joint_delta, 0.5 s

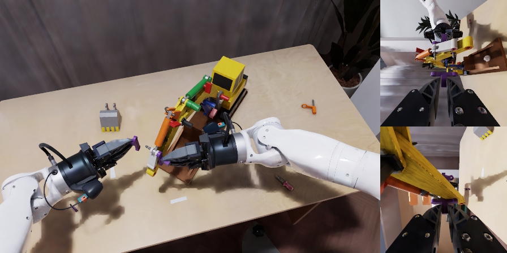R joints -44 -44 13 -87 133 40 25, 389 41 188, 7 100 -2, -2 -2 -100, 12. L joints 70 -41 -54 -76 60 -56 29, 463 132 187, 34 -94 0, -1 0 -100, 11. Camera 84 62 819, 52 -12 -84, -23 -97 0

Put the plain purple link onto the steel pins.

R500500500500500500500488 L481530568474491549538489
